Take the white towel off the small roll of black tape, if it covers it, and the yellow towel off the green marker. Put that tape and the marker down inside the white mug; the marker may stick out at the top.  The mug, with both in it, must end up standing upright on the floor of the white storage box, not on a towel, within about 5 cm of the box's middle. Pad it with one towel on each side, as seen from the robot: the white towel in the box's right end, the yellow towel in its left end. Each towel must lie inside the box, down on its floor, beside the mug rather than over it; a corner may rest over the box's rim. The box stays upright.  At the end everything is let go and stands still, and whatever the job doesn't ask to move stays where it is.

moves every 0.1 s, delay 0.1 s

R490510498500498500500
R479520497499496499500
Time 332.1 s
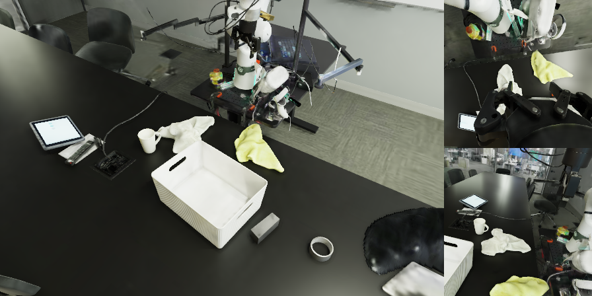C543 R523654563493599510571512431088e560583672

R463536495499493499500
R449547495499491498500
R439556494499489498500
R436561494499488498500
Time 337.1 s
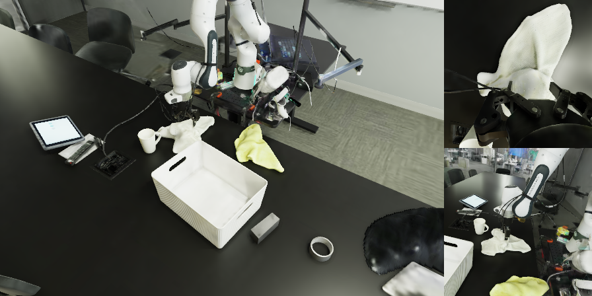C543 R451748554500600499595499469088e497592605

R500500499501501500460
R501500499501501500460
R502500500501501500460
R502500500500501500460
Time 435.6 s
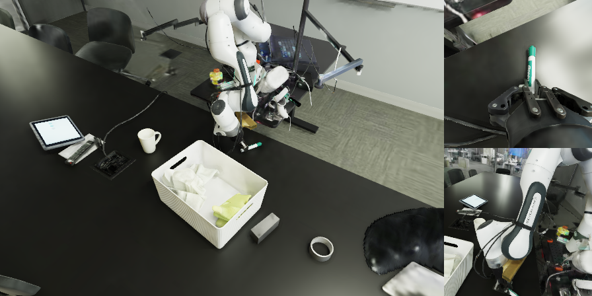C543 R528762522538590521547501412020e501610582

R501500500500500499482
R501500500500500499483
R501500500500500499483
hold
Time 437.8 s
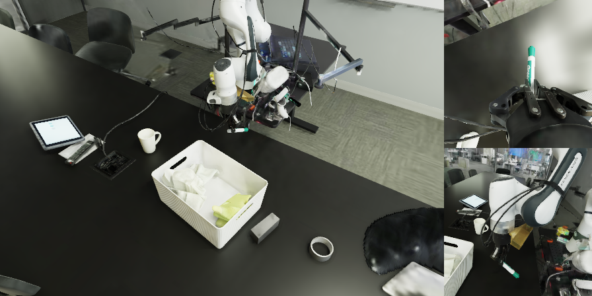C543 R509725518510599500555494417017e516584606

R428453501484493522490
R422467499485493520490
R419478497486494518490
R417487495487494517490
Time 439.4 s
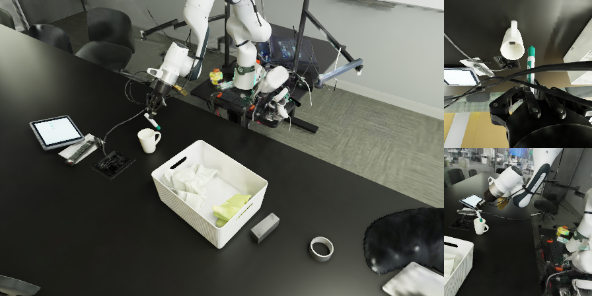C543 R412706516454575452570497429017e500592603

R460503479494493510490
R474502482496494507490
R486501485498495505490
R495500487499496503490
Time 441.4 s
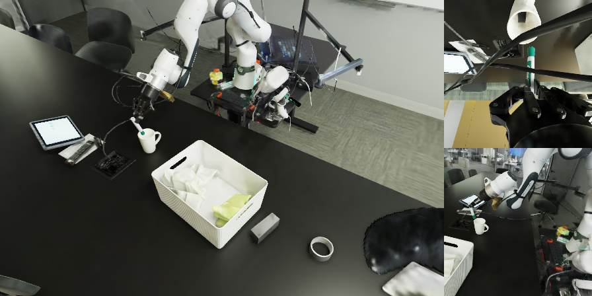C543 R400707510451567444575500434017e492602596

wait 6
R505507508500501500490
R510516515501502501490
R510527516
R509536514
R505542509
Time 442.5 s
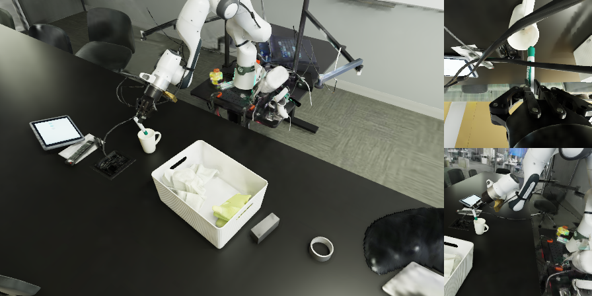C543 R403711514451567444574499433017e494603594

R501545508e493529478
R498545507e483527488
R498545507
R498539505
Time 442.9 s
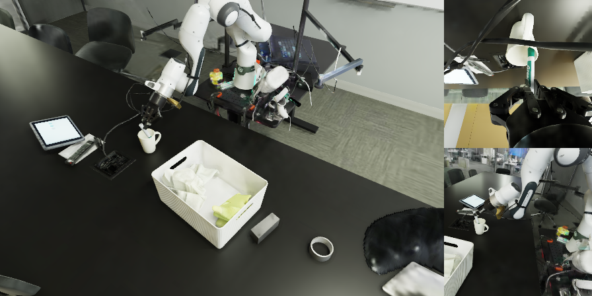C543 R405723516451568445574499433017e493608590

R498532506
R496521505
R496513504
R496509504
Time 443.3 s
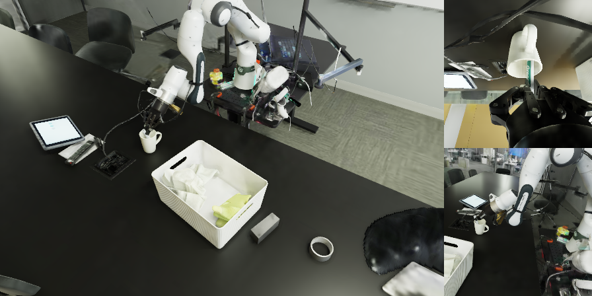C543 R406731517451568445574500433017e485612593

R497508504
R498508504e498506497
R497508504e500505495
R497507503e501505494
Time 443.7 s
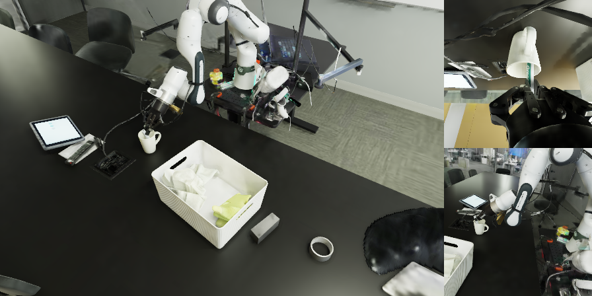C543 R406731517451567445575500434017e482612595

R497505502
R497503501
R497500500
R498498498
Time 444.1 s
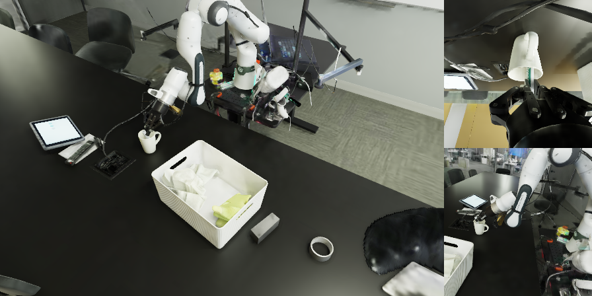C543 R405733519450568446574501433017e482613595

R499497497e504500496
R499498497e504500496
R499498498e504500496
hold
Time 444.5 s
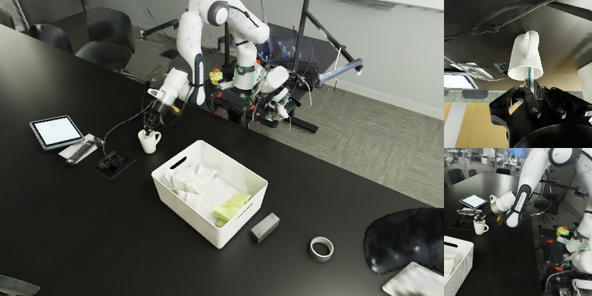C543 R405733518450567446574501433017e482613595

hold
hold
Re503500497
R500501501499500499517
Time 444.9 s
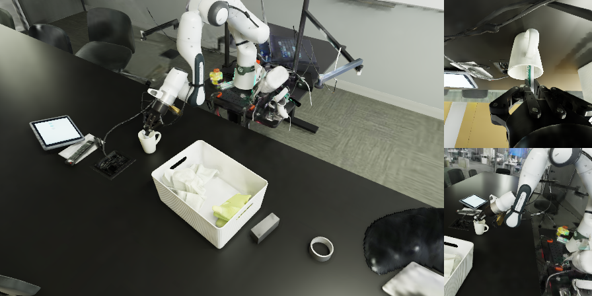C543 R405732518450567445574501433017e482613595

R500501501499500499517
R500501500499500499517
R500501500500500500510
hold
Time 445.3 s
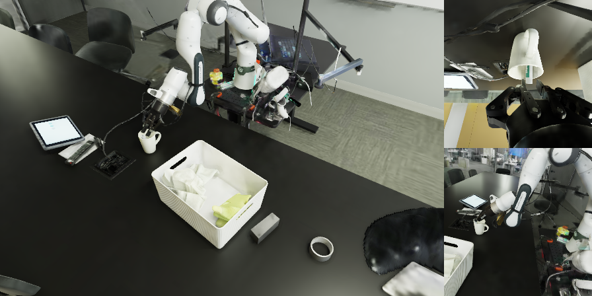C543 R405732518450567445574500433033e481613596

hold
R501502500
hold
hold
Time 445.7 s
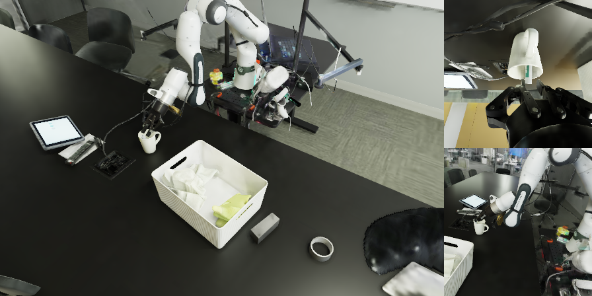C543 R405732517450567445574500433034e480613597

hold
hold
R505491506505500495500
R511482511510499491500
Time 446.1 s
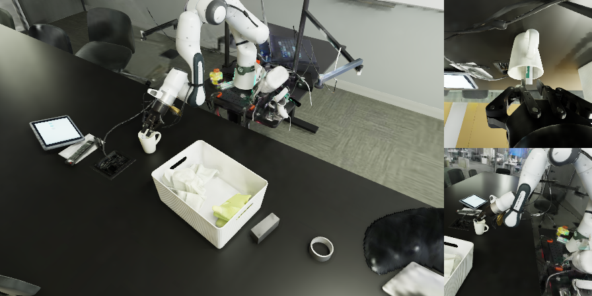C543 R405733518450567445574500433034e480613598

R515477513517492488500
R520471516522484487500
R521475519525476488500
R518482522526471490500
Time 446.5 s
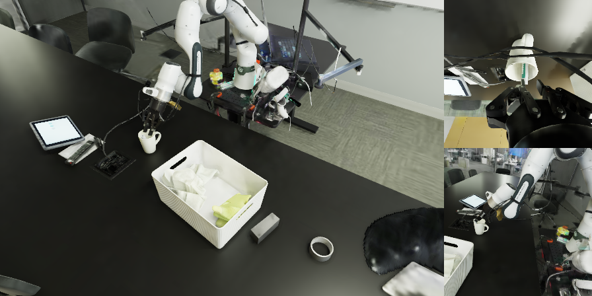C543 R409731518464581453580501440034e481605605

R514491520524469491495e480492553
R511499513523467492495e479504537
R508503507520470493494
R506506502517474493500
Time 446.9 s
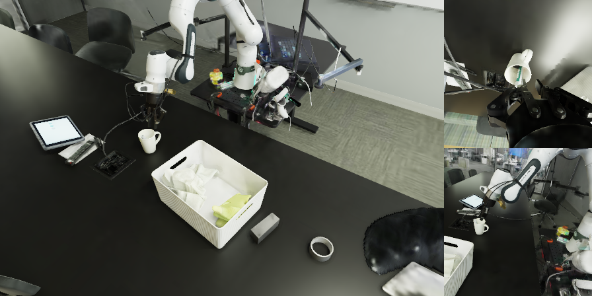C543 R415727524487594468595503469028e477600620

R503507498512480495500
R500508498509485497500
R496507499506491499500
R494506501504496500500
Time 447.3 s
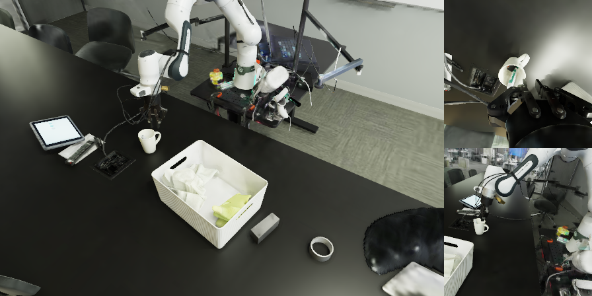C543 R418727524499598479600499490027e474603622

R493504501503499501500
R493503502
R494502502
R494502502
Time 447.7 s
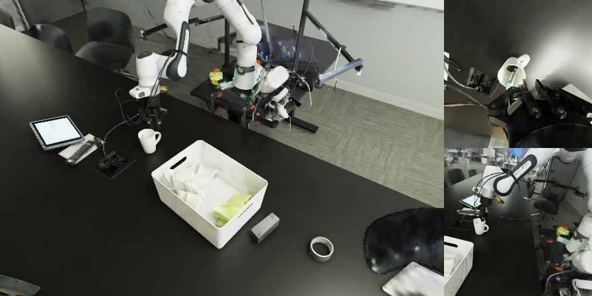C543 R417728524500598480600498493027e473604621

R495502501
R496502500
R498502500
hold
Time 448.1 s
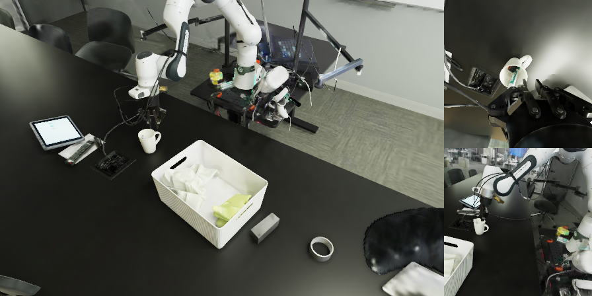C543 R416728525499598481600500493027e473604621

hold
hold
hold
hold
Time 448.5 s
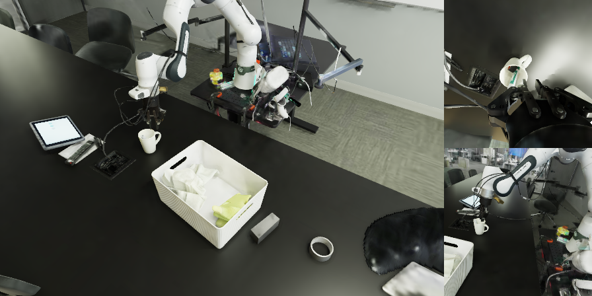C543 R416728524499598481600500492027e473605621

hold
hold
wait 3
R499508498
R497518496
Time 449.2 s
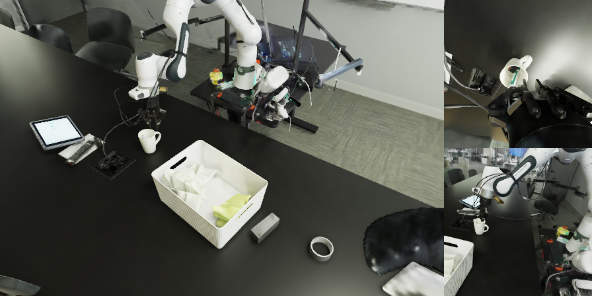C543 R416729524499598482600500492027e473605620

R497529495
R497538493
R497537492
R497533492497500500500
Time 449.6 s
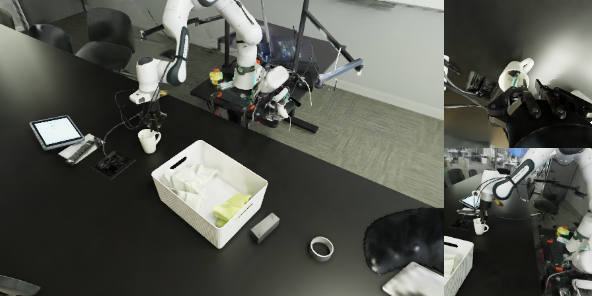C543 R416735525498599484600500493027e471608618

R497521492497500500500
R497511493497500500500
R497504493
R497502494
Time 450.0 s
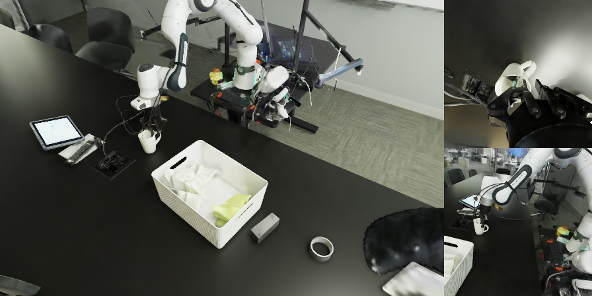C543 R416742525499599483600500493027e469612617

R499502494
R500503495
R500503496
R500503497
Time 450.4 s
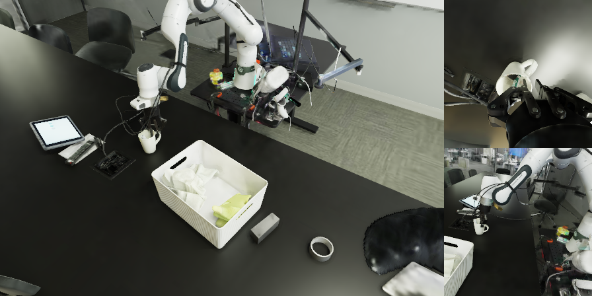C543 R415741524499598482600500493027e469612617

R500501498
hold
hold
R500499500500500500472
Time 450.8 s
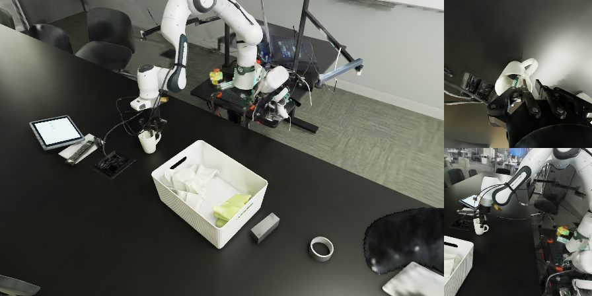C543 R415742523499598481600500493027e468613617

R500499500500500500472
R501499500500500500475
R501499500500500500485
R502500501500500499493
